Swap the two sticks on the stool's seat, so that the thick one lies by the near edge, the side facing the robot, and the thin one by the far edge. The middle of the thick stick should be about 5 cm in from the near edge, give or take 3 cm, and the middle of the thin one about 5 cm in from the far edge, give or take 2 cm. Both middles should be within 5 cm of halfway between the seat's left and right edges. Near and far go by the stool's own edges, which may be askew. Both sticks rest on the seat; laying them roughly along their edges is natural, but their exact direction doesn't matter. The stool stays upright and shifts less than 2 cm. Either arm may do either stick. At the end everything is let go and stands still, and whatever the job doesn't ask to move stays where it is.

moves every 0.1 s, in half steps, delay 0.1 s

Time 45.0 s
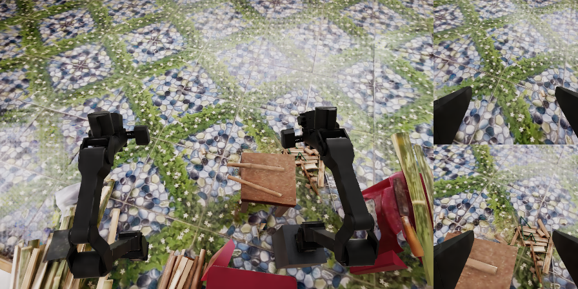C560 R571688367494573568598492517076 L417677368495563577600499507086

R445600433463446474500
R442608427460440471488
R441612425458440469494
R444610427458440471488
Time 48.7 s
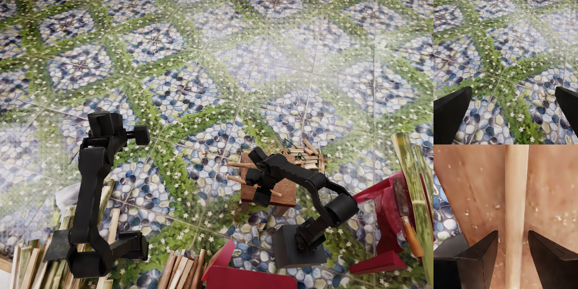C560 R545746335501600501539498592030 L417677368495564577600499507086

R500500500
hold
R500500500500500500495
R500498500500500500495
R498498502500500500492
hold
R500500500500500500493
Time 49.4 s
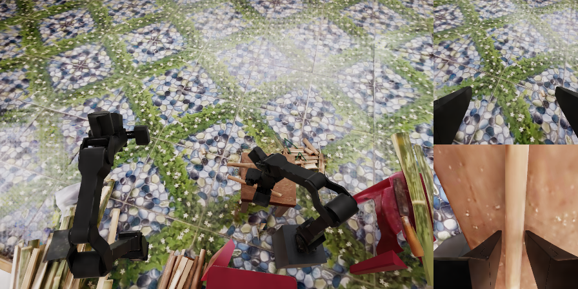C560 R544746335501600501539499592020 L417677368495564577600499507086

hold
R500500500500500500493
R500500500500500500492
R500500500500500500493
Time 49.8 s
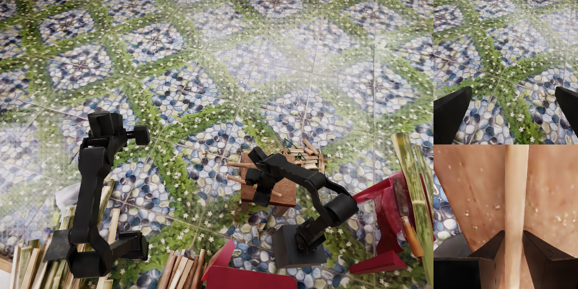C560 R545746335501600501539499592016 L417677368495564577600499507086

R500500500500500500494
R500500500500500500495
R500500500500500500495
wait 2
R500492500
R500482500
R500466500
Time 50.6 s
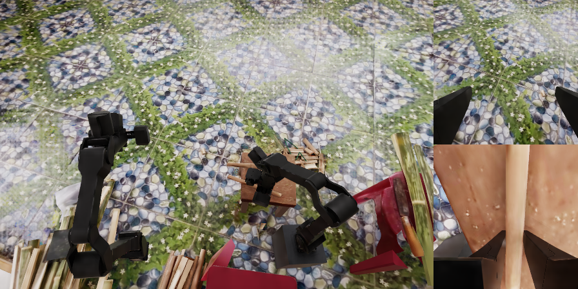C560 R544745335501600501539499592015 L417677368495564577600499507086

R500454500
R500468500
R500488500
hold
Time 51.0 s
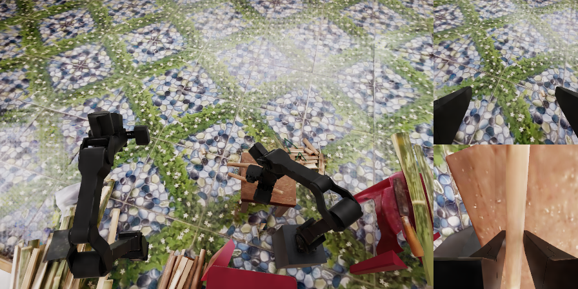C560 R544739335501600501539499592015 L417677368495564577600499507086

hold
R518494521500494500490
R539488544502488500490
R565486573502480500490
R582490591500476498490
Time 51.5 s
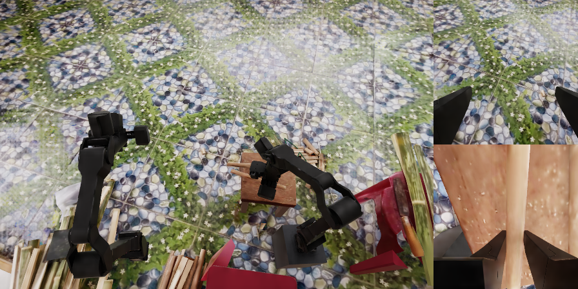C560 R550738341501600502534498594014 L417677368495564577600499507086

R590498601500472498490
R588508600500472500490
R572514580500478500490
R556516563502482500490
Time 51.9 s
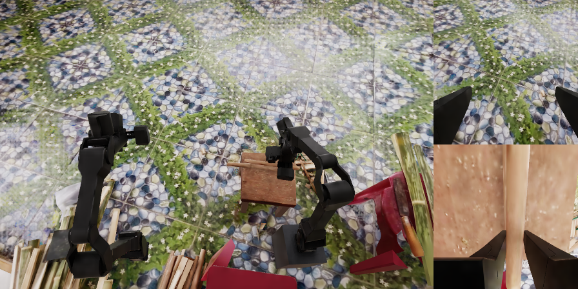C560 R567738360501600501516499599014 L417677368495564577600499507086

R526526532500490500490
R508534513
R498530500
R500522498
